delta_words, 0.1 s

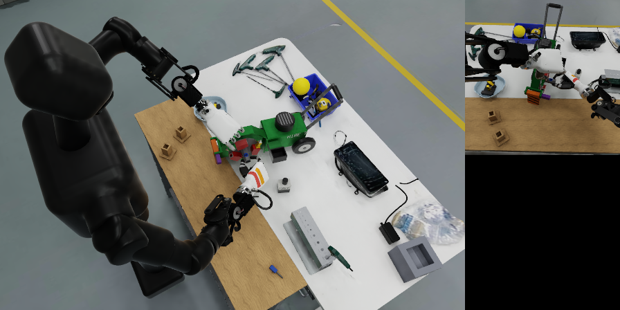R 54 1178 667, -37 16 92, 93 0 38, 24, tips -40 128 184, -44 174 203, -47 126 145, -65 132 133, -87 137 128. L -12 1051 650, 13 98 -12, 63 -18 -75, 35, tips 36 104 196, 38 173 208, 41 119 149, 61 124 139, 84 127 136. Camera 1270, 0 86 50, 100 0 0

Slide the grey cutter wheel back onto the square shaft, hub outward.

R left 3 up 1 away 9 tipaway 0 close 24i500500500 L right 0 open 6t500500500i500500500m500500500r500500500
